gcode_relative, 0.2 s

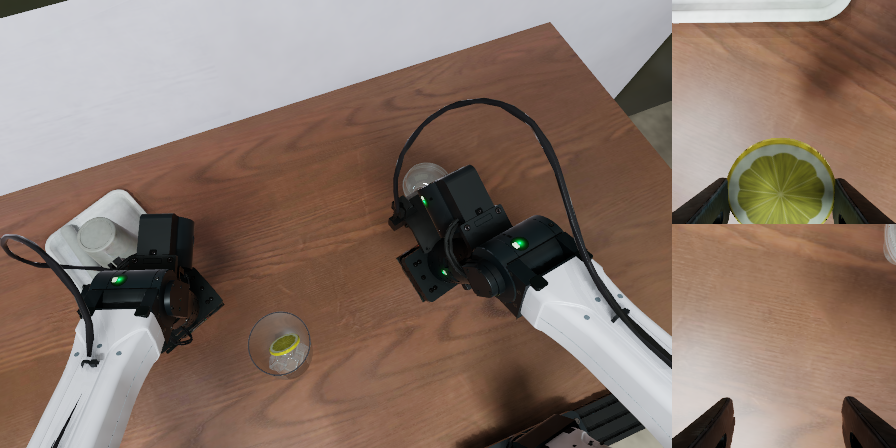R 304 -205 152, 36 7 -93, 22 -98 1, 53. L 372 144 100, 20 10 -97, 38 -92 -1, 50. Camera 155 -14 760, 38 -14 -91, -37 -93 0

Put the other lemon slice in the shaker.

T1 G91 G1 X5.5 Y-3.9 Z-1.5 A0.1 B-0.2 C-0.2 S47.2
T2 G91 G1 X-10.1 Y-1.8 Z13.3 A-0.1 B-0.4 C-0.6 S47.2
